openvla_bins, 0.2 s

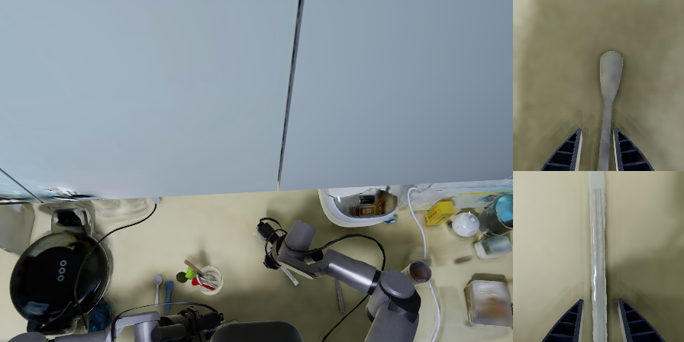R 64 284 1299, -16 27 95, 77 -57 29, 28. L -144 480 1194, 46 26 85, 34 83 -43, 26. Camera 1315, 0 -46 -89

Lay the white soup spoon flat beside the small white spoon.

128 128 128 128 128 128 71 133 129 129 129 132 134 64
